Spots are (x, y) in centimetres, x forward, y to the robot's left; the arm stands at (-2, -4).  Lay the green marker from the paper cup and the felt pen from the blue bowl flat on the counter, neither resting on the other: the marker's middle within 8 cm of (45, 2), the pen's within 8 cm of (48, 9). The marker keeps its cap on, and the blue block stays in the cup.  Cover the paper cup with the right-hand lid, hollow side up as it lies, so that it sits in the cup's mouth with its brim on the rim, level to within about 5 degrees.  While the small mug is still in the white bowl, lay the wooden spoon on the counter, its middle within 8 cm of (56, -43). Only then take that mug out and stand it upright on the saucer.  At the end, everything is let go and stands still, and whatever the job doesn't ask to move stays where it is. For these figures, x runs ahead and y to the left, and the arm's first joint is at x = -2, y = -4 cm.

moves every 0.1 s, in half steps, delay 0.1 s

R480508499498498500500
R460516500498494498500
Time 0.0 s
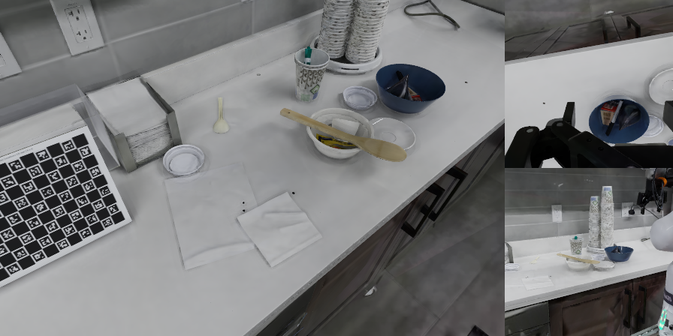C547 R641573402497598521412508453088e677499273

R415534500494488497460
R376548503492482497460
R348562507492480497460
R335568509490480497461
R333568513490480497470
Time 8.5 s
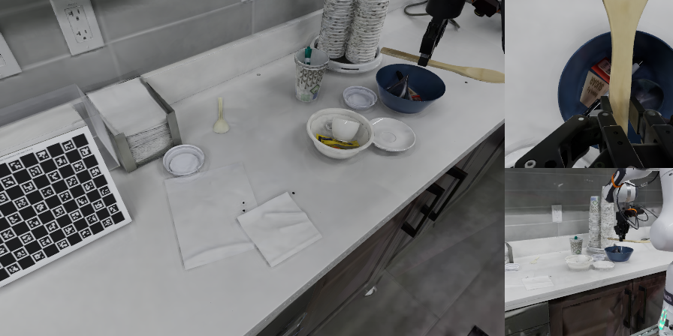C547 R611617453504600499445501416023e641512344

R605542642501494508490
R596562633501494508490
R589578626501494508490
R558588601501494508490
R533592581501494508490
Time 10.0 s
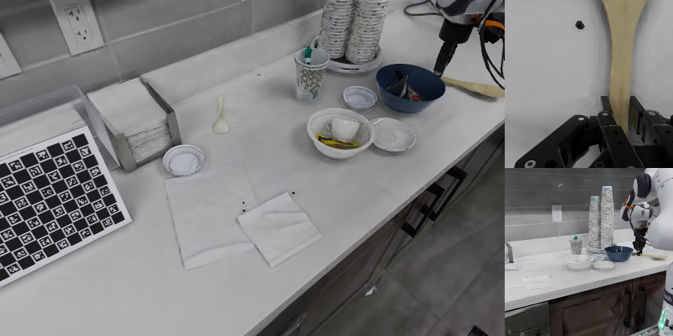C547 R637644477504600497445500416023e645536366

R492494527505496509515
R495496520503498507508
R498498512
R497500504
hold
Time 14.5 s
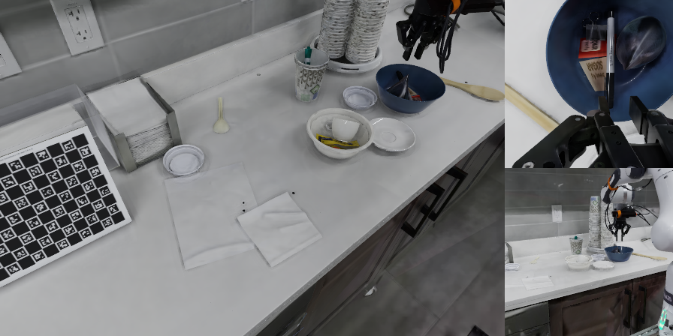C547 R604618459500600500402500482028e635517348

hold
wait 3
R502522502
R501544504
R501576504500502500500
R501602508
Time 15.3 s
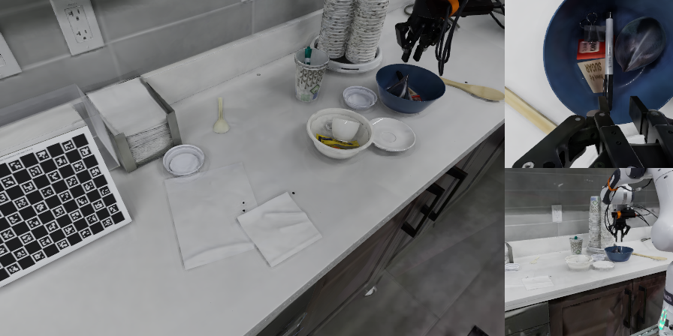C547 R603620459500600500402500482028e635518348

R501602510
R500590512
R500568514
R500550514
R500530512
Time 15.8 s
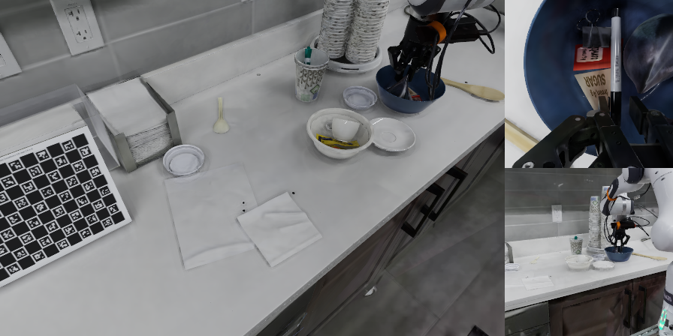C547 R604635458500600500402500482028e633522352

R500520512
R500512512
R500510512
R501510510
R501510510
R501510510500500502472
R501510510500500500472
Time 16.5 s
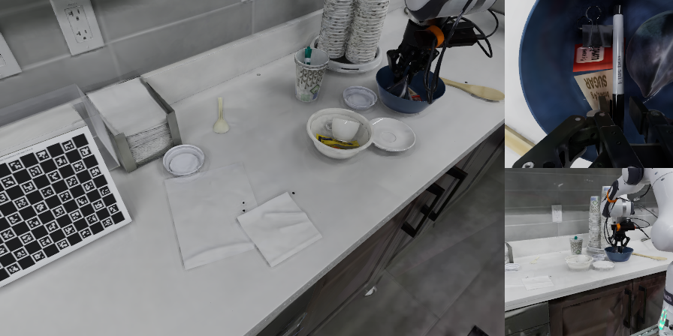C547 R604637459500600500401500483027e632523353

R499506510500498500476
R497502508500498500485
R497500506500498500490
R500502502500498500490
R500502500498498500490
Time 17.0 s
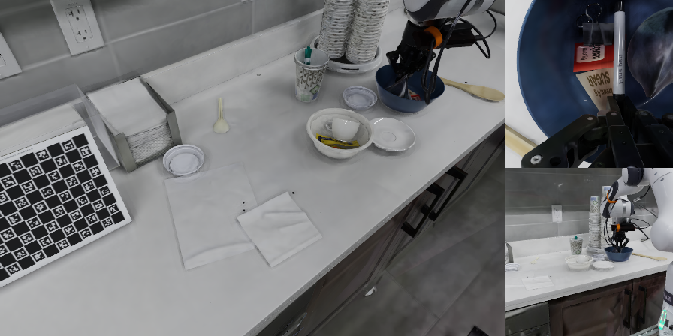C547 R603638460500600500401500483010e632524354

hold
hold
R503502496
R503502494
R503502494
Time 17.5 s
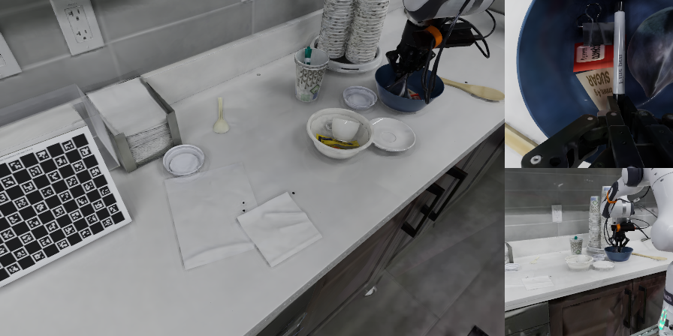C547 R603638460500600500402500482010e632524354

R503500496
R503500496
R501500496
hold
hold
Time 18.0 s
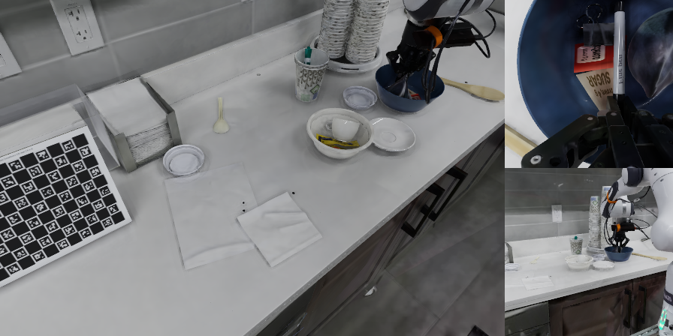C547 R604638460500600499402500482010e632524354

hold
R500478498
R500454498
R500414500
R500378500
R499358492502504500490
R501354482502508500490
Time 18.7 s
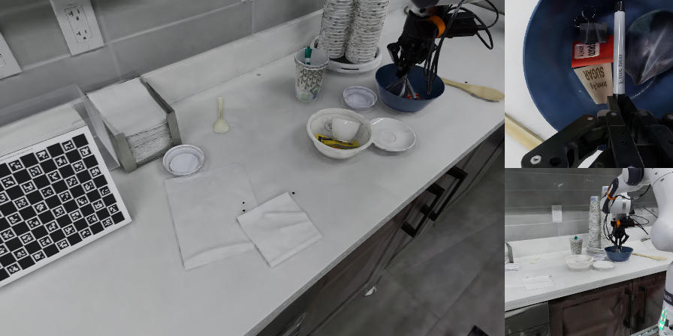C547 R602630460499600498402499482010e633522352

R487376448500516498490
R471398417498524498490
R451436378497528495490
R439466346495528495490
R438486328495528493490
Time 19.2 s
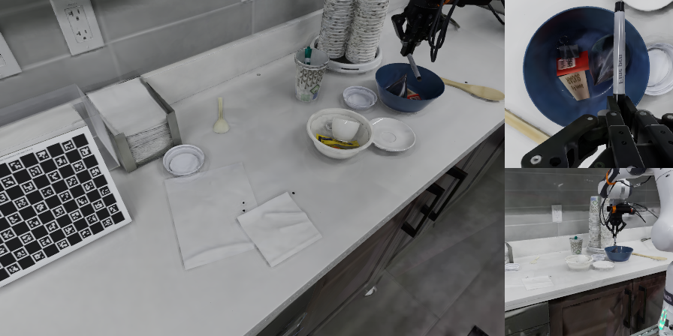C547 R595612451496600495401495491010e635514344

R439494320497528495490
R440494322499530496490
R442494324501530496490
R444492326501530496490
R443494328502530498490
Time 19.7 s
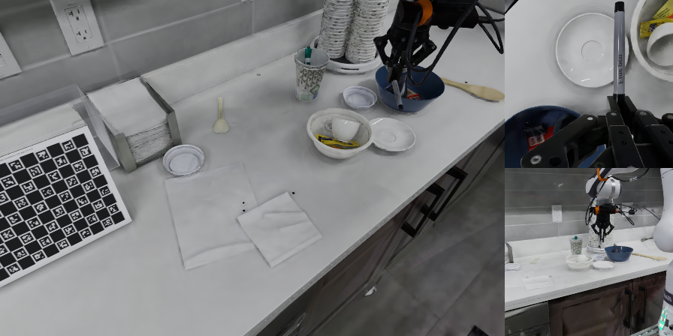C547 R579613421496599488400497506010e636505330

R443494330502530498490
R443496332502530498490
R443498334502530498490
R442500338502530498490
R451526358500528500490
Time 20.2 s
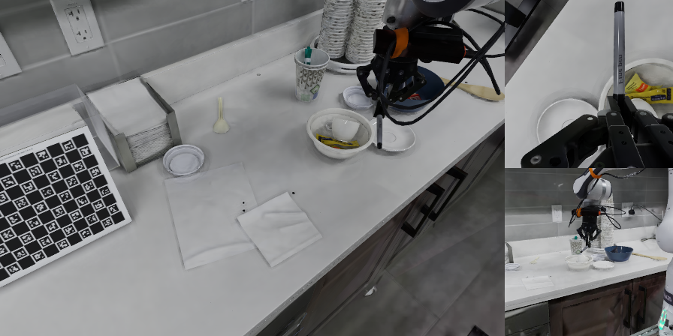C547 R564614390497599485402500521010e639499319

R459552379500528502490
R479582420502522502490
R494604457504516503490
R503612482504512503490
R503614496504508503490
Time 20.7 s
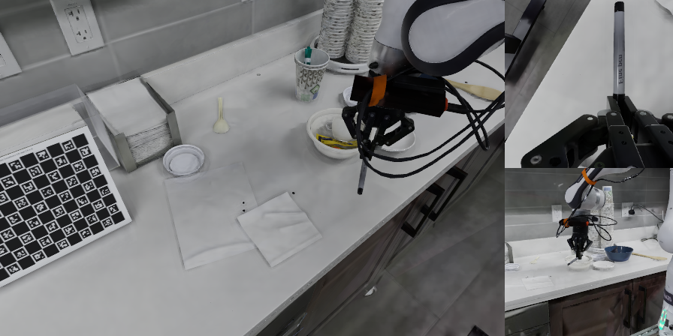C547 R557625372496599483405501531010e637499315

R500592500504506503490
R498568500
R496546499
R496532499
R496516499
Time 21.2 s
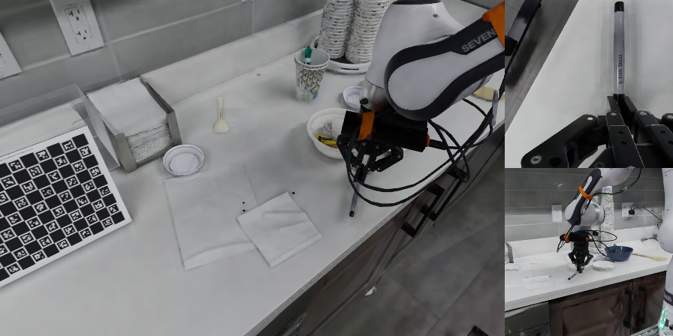C547 R558642372496599483406502533010e630503321

R498506500
hold
hold
R498496500504502503516
R500498498504502503516
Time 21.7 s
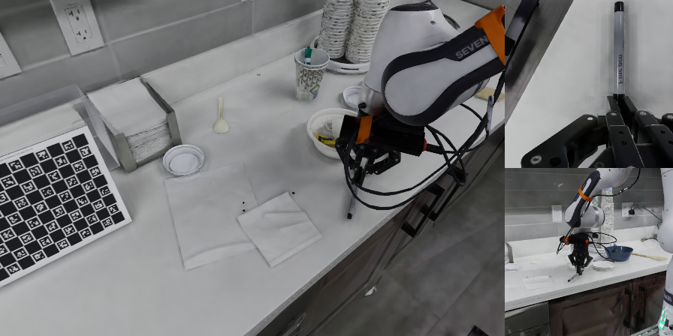C547 R557643372495599484406501534010e629504321

R501498496502500502515
R503496494502500500507
R503494494
R503494496
R502494498
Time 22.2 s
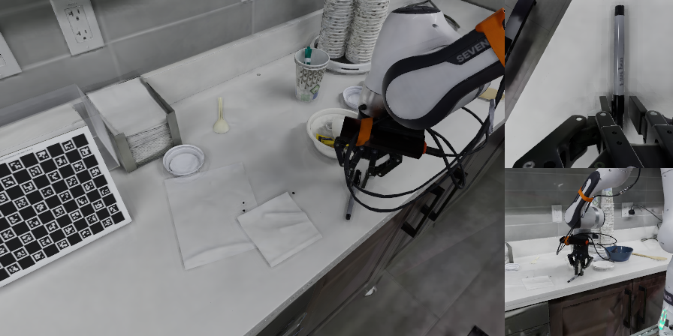C547 R557643371494599485406500533026e629503321

R504496501
R504498503
R504500503
hold
hold
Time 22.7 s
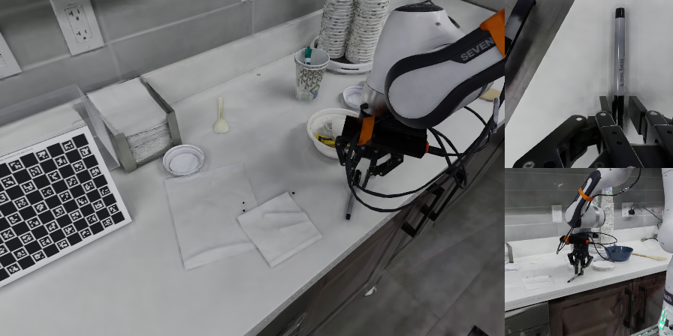C547 R557643371494599485406499534026e630503320

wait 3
R500482500
R500464500
R499436508504498501500
R500414514506494501500
R494388540514486504500
R489370561522480505500
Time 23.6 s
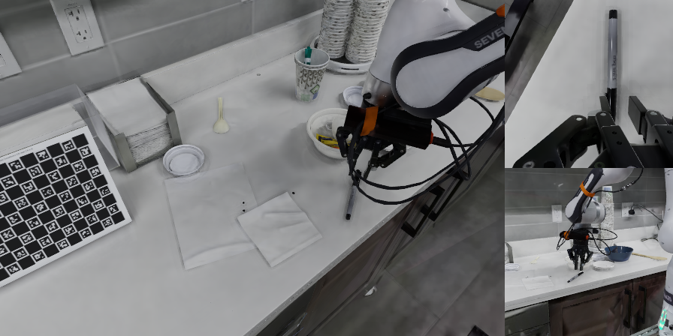C547 R556635373493599488405497532026e633501318

R482376596525474506500
R477392620528472504500
R472420641526470502500
R470442657526470500500
R464458667527470498500
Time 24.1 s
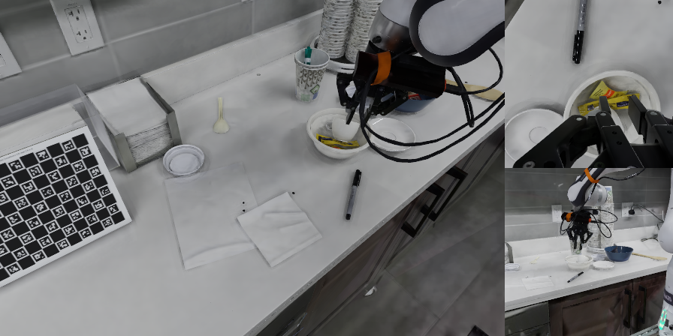C547 R552612393487599507402487516026e639499316

R459466674527470498500
R452472679527470498500
R448472683529470498500
R448474684529470496500
R445474686529470496500
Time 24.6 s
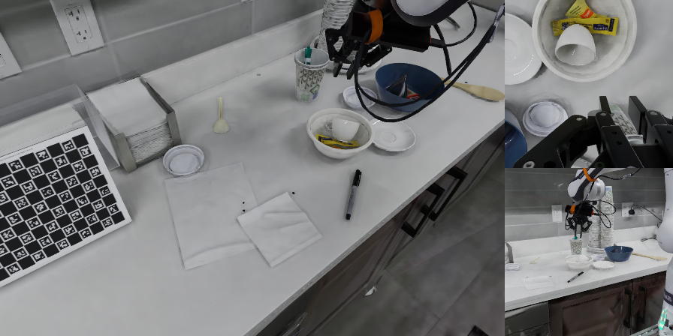C547 R547603422485596521401485499026e633503324

R449496673529472494500
R451520661527474494500
R460540628523480495500
R466548598517482496500
R476538567511488495500
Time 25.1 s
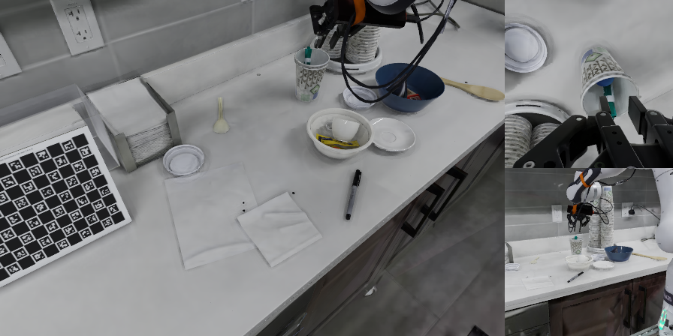C547 R541602443483593533402487486026e625510333

R483524546507490497500
R487512533505492497500
R490506525504494499500
R493506523502494498500
R495510522502494498500
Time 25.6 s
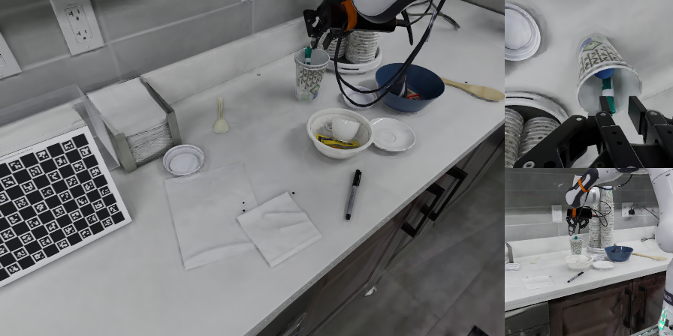C547 R539605448483592535402488483026e622514336

R495510520
R496510514
R495506507
R496502501
R496498497
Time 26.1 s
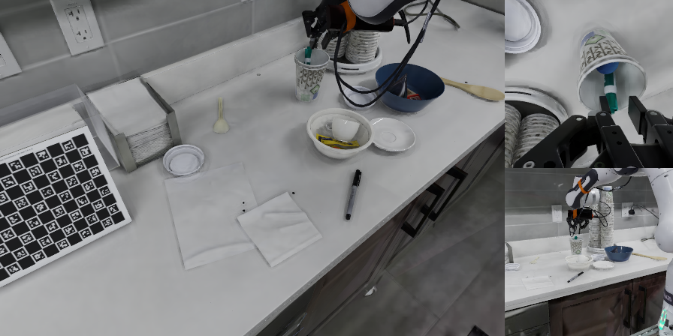C547 R539606451483592536402490481026e622516338

R499496496
R501496496
R503498496
R505498497
R505498497
R505498497
R505498497
R503498496
R499516504500506500500
R495532509500510500500
R489558521500512500500
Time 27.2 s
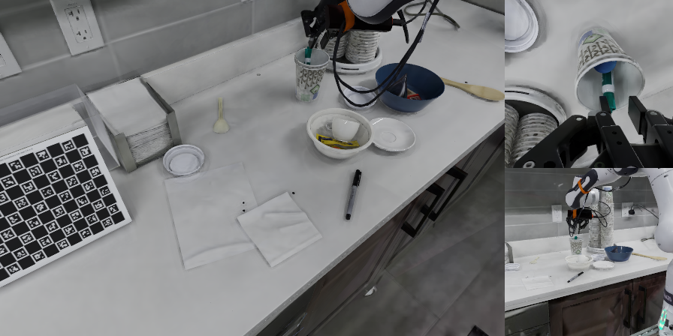C547 R538606451483592536403489481026e621517339

R486580530500512500500
R483578536502508500500
R481566538502506500500
R483550534502506500500
R484536530502506500500
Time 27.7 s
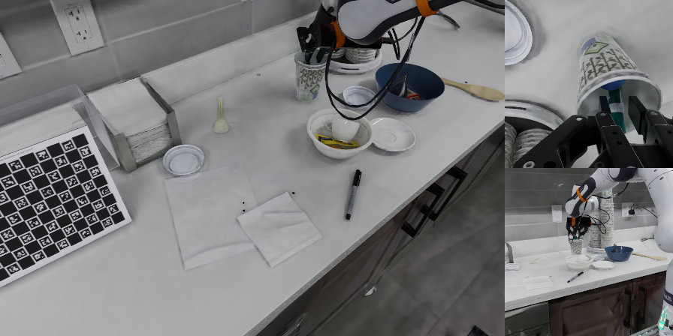C547 R538618453484592535402489483026e618522342

R486522524
R489512519
R492508515
R492504513
R492506513
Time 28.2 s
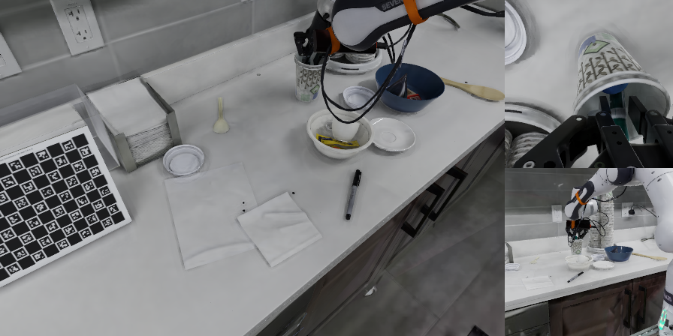C547 R537621455484592536402490484026e616525344

R494506511
R495508509500504500474
R495506507500502500474
R495504503500502500478
R498502500500500500484
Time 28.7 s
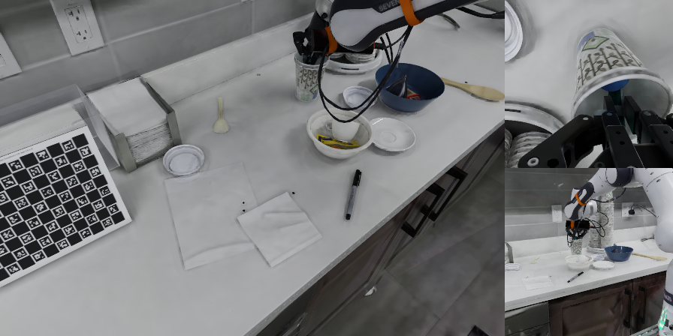C547 R536621457484592537402489485017e616526344

R499502496500500500484
R501502496500500500484
R501502496
R501502496
R501502496
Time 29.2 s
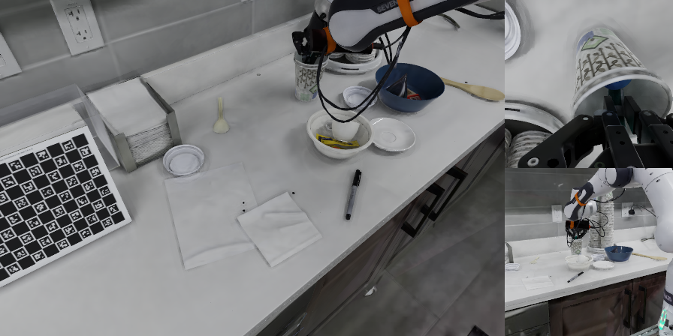C547 R536621457485592537402489486017e615526344

R501502496
R501502496
R501502496
R501502496
R501502496
R501502496
R501502496
R501502496
R501502496
R503502496
R503502496
R503502496
R503502496
R503502496
R502480502
R503460510
R503428519
R504398529
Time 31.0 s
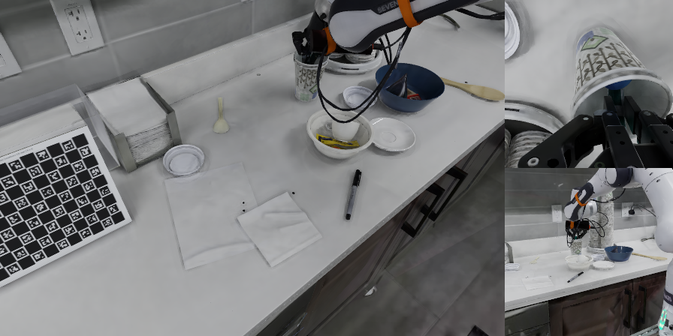C547 R536621457484591537402489486017e616526344

R504354529
R505326525
R506316517
R507316511496496499490
R512354498487502504490
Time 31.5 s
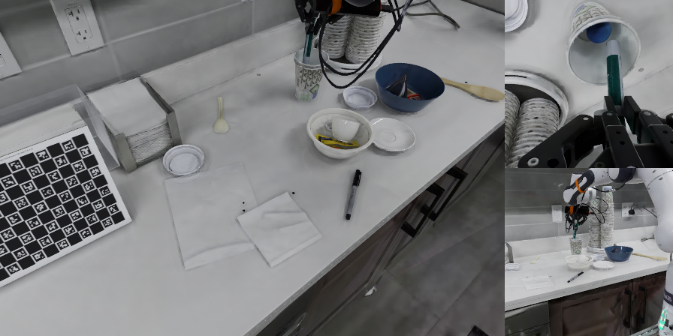C547 R536598460485591537401488488017e618522342

R516388486478508511490
R532450456469514516490
R546496430465518519490
R563530398459524520490
R577548369454528522490
